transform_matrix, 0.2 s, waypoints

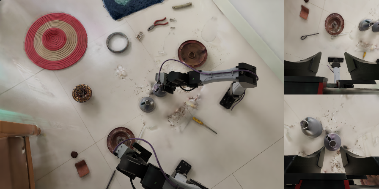R 379 -76 100, 59 36 -73, 52 -85 0, 55. L 270 354 317, 47 1 -88, 1 -100 -1, 87. Camera 298 264 1391, 12 -17 -98, -81 -59 0
right matrix: 0.622 0.519 0.586 0.379 0.377 -0.855 0.356 -0.076 0.686 0.000 -0.728 0.100; gripper: 0.055
left matrix: 0.883 0.011 0.469 0.270 0.006 -1.000 0.013 0.354 0.470 -0.009 -0.883 0.317; gripper: 0.087

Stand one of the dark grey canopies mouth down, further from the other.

right matrix: 0.613 0.519 0.595 0.387 0.372 -0.855 0.362 -0.072 0.697 0.000 -0.717 0.095
